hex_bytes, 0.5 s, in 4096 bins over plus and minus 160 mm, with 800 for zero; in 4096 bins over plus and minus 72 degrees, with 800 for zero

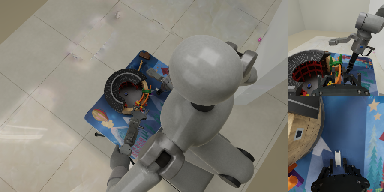R 94 1409 481, -20 97 17, 65 0 76, 24. L -14 1245 335, 31 9 95, 95 0 -31, 17. Camera 1431, 0 95 30, 100 0 0

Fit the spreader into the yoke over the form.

82B7FD877800800800C5C7FE804800800800800C19
